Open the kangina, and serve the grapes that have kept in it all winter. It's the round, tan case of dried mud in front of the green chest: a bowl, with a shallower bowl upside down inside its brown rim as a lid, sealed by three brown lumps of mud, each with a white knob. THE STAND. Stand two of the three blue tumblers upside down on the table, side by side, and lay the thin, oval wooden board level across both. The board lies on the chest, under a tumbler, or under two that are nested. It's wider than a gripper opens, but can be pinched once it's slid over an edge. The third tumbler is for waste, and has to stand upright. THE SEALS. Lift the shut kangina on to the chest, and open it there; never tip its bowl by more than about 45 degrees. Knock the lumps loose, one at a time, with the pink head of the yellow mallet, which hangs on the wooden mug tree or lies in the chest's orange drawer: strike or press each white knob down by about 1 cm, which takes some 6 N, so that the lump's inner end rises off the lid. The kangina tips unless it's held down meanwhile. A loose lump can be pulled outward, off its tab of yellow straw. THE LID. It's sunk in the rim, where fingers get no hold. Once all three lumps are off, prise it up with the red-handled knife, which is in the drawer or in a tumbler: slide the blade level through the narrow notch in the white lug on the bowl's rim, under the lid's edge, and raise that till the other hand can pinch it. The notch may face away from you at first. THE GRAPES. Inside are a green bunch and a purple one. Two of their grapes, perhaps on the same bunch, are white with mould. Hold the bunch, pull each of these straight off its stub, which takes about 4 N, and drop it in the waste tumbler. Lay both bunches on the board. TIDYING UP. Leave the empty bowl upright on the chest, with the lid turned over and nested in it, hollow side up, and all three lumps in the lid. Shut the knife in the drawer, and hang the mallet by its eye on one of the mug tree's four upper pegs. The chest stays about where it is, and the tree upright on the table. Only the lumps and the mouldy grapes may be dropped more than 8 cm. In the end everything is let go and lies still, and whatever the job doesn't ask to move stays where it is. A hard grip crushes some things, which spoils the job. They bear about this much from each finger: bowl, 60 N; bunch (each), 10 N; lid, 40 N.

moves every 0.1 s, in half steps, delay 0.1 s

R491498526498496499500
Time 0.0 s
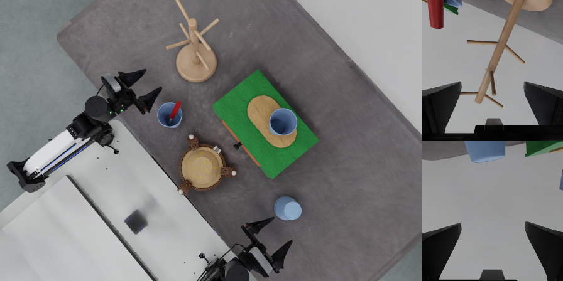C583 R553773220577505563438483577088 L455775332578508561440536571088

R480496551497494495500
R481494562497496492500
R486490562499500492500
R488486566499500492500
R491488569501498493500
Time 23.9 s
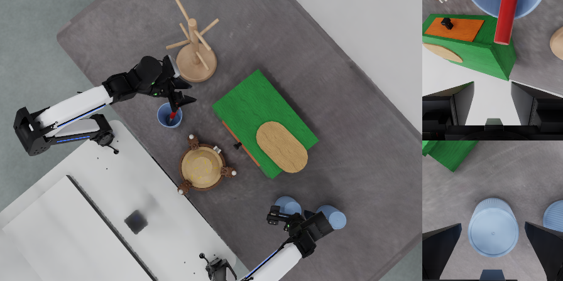C583 R564802233506595531598499483087 L486778321581559499471541587051

hold
hold
hold
hold
hold
R500500500502502501465
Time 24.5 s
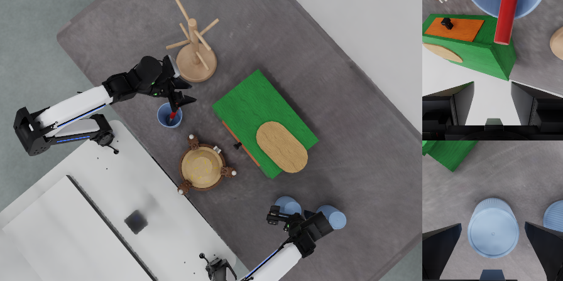C583 R564802233507595531598499483087 L486778321581559499471541587051

R500500500502502501465
R499500502502500501479
R499500502500500500491
R499500502500500500491
R500500500500500500491
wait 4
R502484501
R502466501
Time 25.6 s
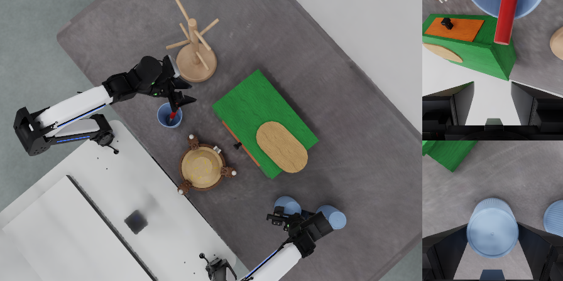C583 R564802233507595531598499482062 L486778321581559499471541587051

R508468507497500500490
R512482510
R530492520490500499490
R548490531487500497490
R559486535488498495490
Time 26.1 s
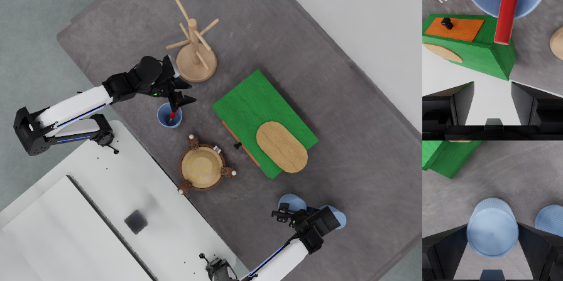C583 R568797236506596528599499483062 L486778321581559499471541587051

R563482531488496495490
R545486521490494497490
R540492518497498500490
R541496520500502506490
R554502523508504507490
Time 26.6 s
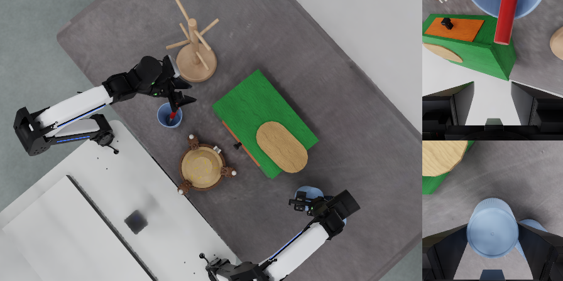C583 R581794244508597524599496484062 L486778321581559499471541587051

R557508520510506506490
R535508512509504505490
R530506508507500501490
R534504506507498498490
R532504506
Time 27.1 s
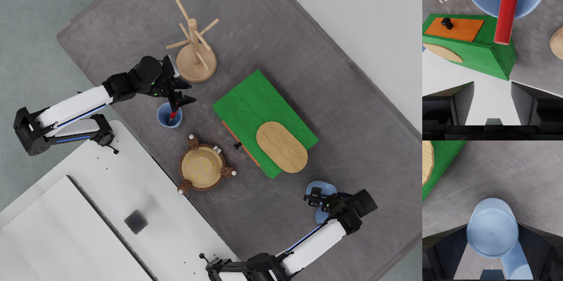C583 R591796247506596529598500480062 L486778321581559499471541587051

R521510503
R515516505
R510514503503498500490
R507514501
R503516500
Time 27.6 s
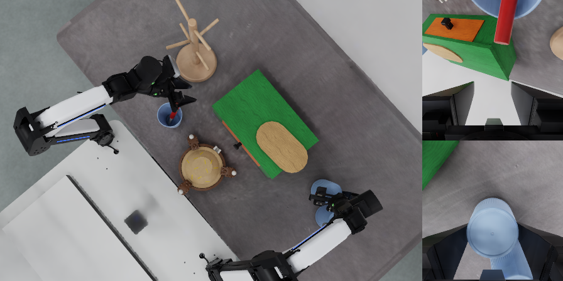C583 R596799247506595531598500481062 L486778321581559499471541587051

R502518501
R503516503
R503518503
R502514501
R502508501
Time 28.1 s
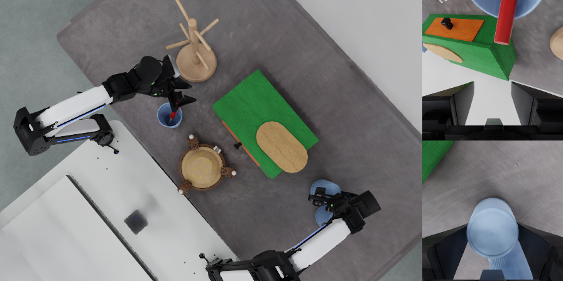C583 R596802247506595531598499482062 L486778321581559499471541587051

R502504501
hold
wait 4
R500502500500500500515
R500502500500500500515
R498502499500500500511
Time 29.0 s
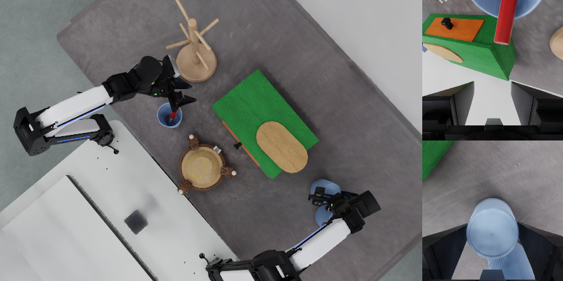C583 R596803248506595531598500482074 L486778321581559499471541587051

hold
hold
R500496500
hold
R500472500
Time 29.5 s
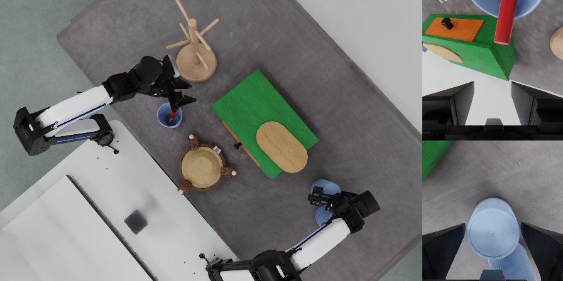C583 R596803247506595532598500482076 L486778321581559499471541587051

R500446500
R496434499500498497500
R488438495500496497500
R480454493504492493500
R474464491508490488500
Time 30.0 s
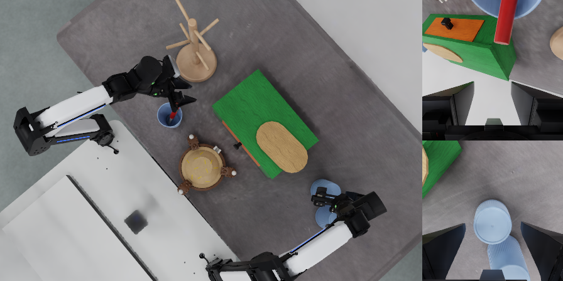C583 R595791247508594533599497483076 L486778321581559499471541587051

R465458488511484481500
R462448489515480473500
R462446491517476468500
R466452494519476466500
R469464499519476466500
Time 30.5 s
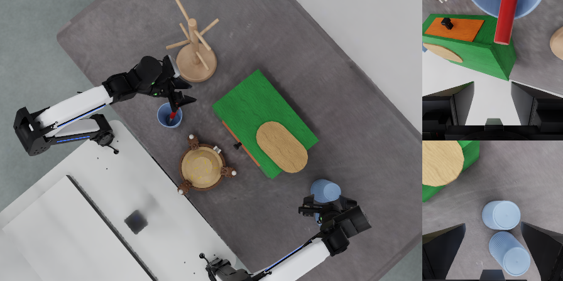C583 R586780244519588544598481495076 L486778321581559499471541587051

R473472503520474464500
R479484509520474464500
R482490511520474464500
R485492514520476462500
R485492514520476462500
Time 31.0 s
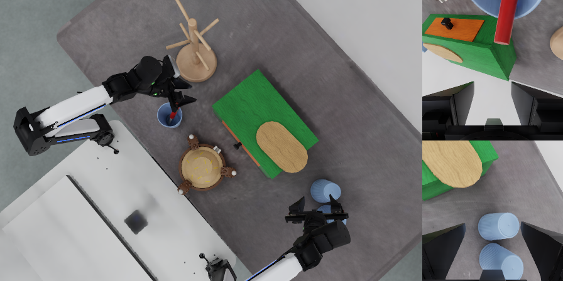C583 R578777244529574561590457509076 L486778321581559499471541587051

R486490517520476462500
R484490515521474463500
R484490515523474461500
R484488515521474460500
R484486515521474460500
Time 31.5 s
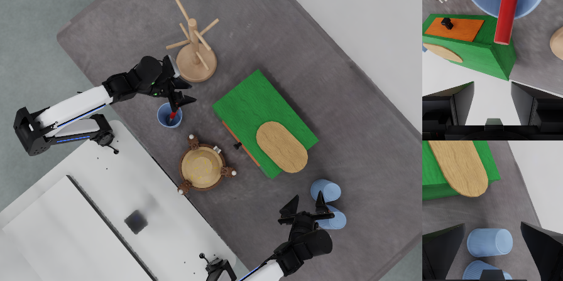C583 R572778246533555577573433516076 L486778321581559499471541587051

R483486514521474460500
R483488514522474459500
R481488516522474459500
R483494517522476459500
R486500519522476459500
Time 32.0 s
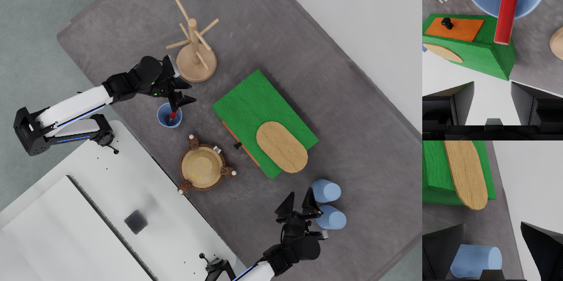C583 R567779249528534590550415517076 L486778321581559499471541587051

R489508522522474459500
R490512523524474457500
R492520525524474457500
R495520524521478460500
R494508519517484468500
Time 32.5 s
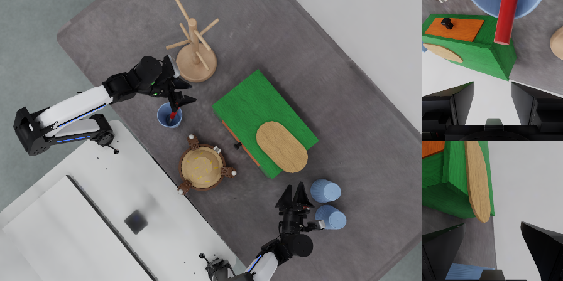C583 R564788254516515598525404510076 L486778321581559499471541587051

R497504516514488472500
R495506515512488476500
R497508513510490479500
R498502511510492482500
R498498509507494485500
